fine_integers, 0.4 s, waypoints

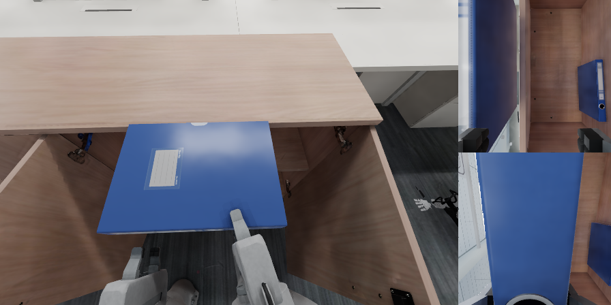R 265 -28 916, 96 26 0, 0 0 -100, 35. L 217 152 837, 100 1 0, 0 0 -100, 71. Camera 221 -11 1248, 48 -3 -88, -4 -100 1
26547,-2782,91629,-13250,10097,-10137,3535,21699,15158,83656,-12100,12066,-12023,7144

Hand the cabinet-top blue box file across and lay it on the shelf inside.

26245,-2931,86745,-13165,10120,-10160,0,21728,15154,83622,-12106,12072,-12014,7309
